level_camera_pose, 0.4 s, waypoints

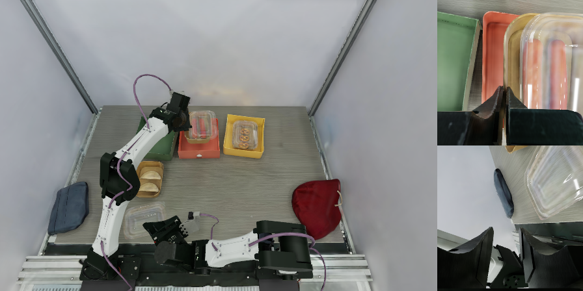R -204 813 201, -58 40 71, 27 92 -30, 31. L -127 803 636, 5 74 67, 99 -14 9, 3. Camera 940, 2 83 56, 100 -3 0
R449703300442540571527592470031 L468701409505574567599486509003

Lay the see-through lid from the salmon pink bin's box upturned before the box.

R450703301442540571527592470033 L469695409508571570598481508000
